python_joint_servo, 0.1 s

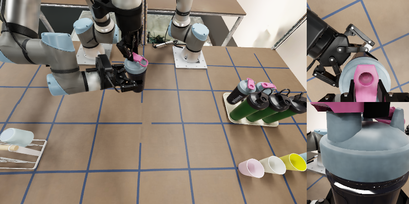R joints 89 -74 99 -58 -30 -151, 422 -16 261, -41 88 -26, 91 42 0, 78. L joints -122 -101 -73 -97 91 83, 422 -33 371, -1 1 -100, -91 42 1, 33. Camera 819 15 709, -50 7 -86, 2 100 6
right.servo_j([1.558, -1.293, 1.735, -1.018, -0.529, -2.636])
right.gripper.move(0.078)
left.servo_j([-2.121, -1.768, -1.276, -1.688, 1.596, 1.455])
left.gripper.move(0.033)

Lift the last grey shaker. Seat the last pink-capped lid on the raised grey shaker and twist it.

right.gripper.move(0.037)
left.servo_j([-2.119, -1.763, -1.287, -1.678, 1.596, 1.457])
left.gripper.move(0.000)
